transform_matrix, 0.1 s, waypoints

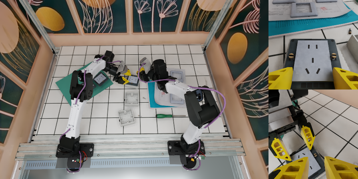R 427 -62 138, 62 64 -45, 72 -70 -1, 20. L 438 11 49, -23 -86 -45, -97 25 2, 50. Camera -142 -20 933, 49 -1 -87, -2 -100 0
right matrix: 0.322 0.717 0.618 0.427 0.319 -0.697 0.642 -0.062 0.891 -0.010 -0.454 0.138; gripper: 0.020
left matrix: -0.096 -0.969 -0.227 0.438 -0.441 0.246 -0.863 0.011 0.892 0.017 -0.451 0.049; gripper: 0.050

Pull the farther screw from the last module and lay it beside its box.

right matrix: 0.322 0.721 0.614 0.427 0.326 -0.693 0.643 -0.062 0.889 -0.007 -0.458 0.137
left matrix: -0.093 -0.969 -0.228 0.437 -0.439 0.246 -0.864 0.010 0.894 0.020 -0.449 0.102; gripper: 0.045
